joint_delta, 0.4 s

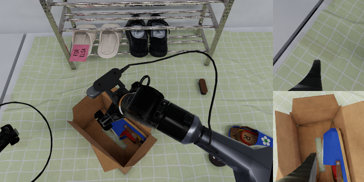R joints 60 110 -113 -16 67 22, 297 97 253, 46 30 -84, 63 -77 7, 99. L joints 35 53 -44 -5 44 6, 221 442 211, 56 34 -75, 53 -85 1, 80. Camera 6 50 777, 54 -2 -84, -3 -100 0

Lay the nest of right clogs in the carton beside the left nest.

R451401646532479585501 L500500500500500500501
